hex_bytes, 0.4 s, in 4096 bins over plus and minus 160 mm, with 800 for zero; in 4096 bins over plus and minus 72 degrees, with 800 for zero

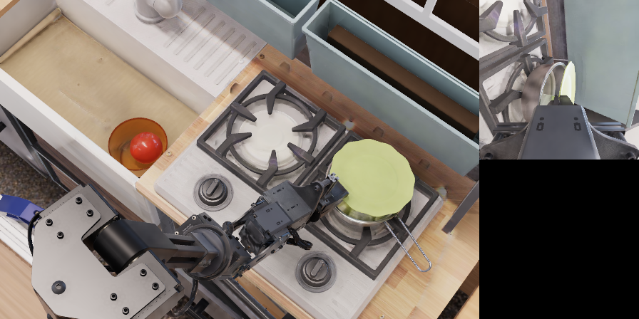R 105 776 299, 72 40 57, 32 -92 24, 2. Camera 848, 0 92 40, 100 0 0

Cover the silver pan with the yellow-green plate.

7EF86082581C7FF7FEC45
